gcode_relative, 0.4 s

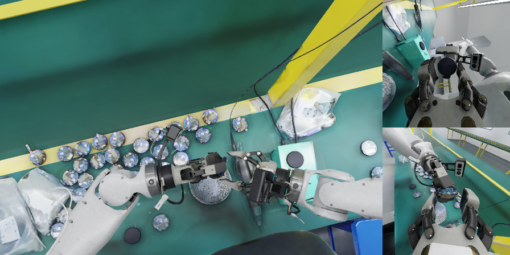R 301 -66 226, 49 85 -18, 87 -46 18, 60. L 306 -55 227, -4 -100 8, -16 8 98, 46. Camera 235 35 1176, 18 -5 -98, -24 -97 0

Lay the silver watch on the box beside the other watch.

T1 G91 G1 X-18.9 Y-36.6 Z-0.1 A0.1 B0.2 C0.3 S59.6
T2 G91 G1 X-3.1 Y-6.7 Z-1.5 A0.9 B-1.4 C-0.9 S29.6
